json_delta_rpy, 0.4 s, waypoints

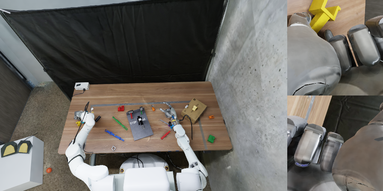R 643 -171 115, 45 89 2, -82 41 41, 95, tips -55 -115 232, -54 -227 230, -13 -144 130, 6 -146 130, 25 -150 123. L 586 573 21, -31 42 -85, 79 62 2, 36, tips -37 141 236, -38 185 236, -12 143 138, 9 144 134, 28 149 125. Camera -86 2 1391, 56 -1 -83, -4 -100 -2

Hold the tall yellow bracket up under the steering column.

{"left": {"position": {"x": -0.3, "y": -1.6, "z": -2.7}, "rotation": {"roll": -0.8, "pitch": 0.1, "yaw": -0.6}, "grip": 0.37}}
